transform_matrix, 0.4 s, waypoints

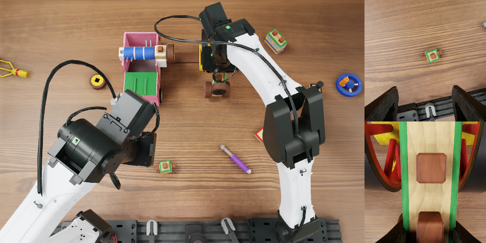R 462 -85 97, 25 -2 -97, -2 -100 1, 31. L 186 118 247, 25 -15 -96, -16 -98 11, 50. Camera 20 23 905, 32 0 -95, -2 -100 -1
right matrix: 0.968 -0.018 0.251 0.462 -0.014 -1.000 -0.018 -0.085 0.251 0.014 -0.968 0.097; gripper: 0.031
left matrix: 0.955 -0.157 0.253 0.186 -0.123 -0.981 -0.147 0.118 0.271 0.109 -0.956 0.247; gripper: 0.050

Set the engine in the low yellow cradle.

right matrix: 0.965 -0.021 0.261 0.463 -0.017 -1.000 -0.017 -0.086 0.261 0.012 -0.965 0.104; gripper: 0.000
left matrix: 0.954 -0.158 0.254 0.186 -0.123 -0.981 -0.147 0.118 0.272 0.109 -0.956 0.246
